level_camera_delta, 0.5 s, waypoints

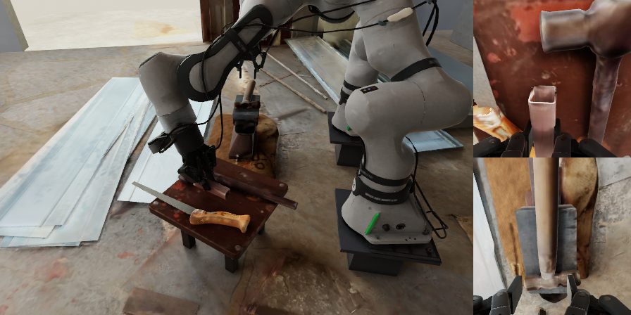R 40 509 1211, -4 97 -24, 99 0 -15, 54. L -80 582 652, 35 91 -22, 52 0 85, 25. Camera 829, -1 60 80, 100 1 0

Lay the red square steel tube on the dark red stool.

R500499500500502500501 L500521500500501500476
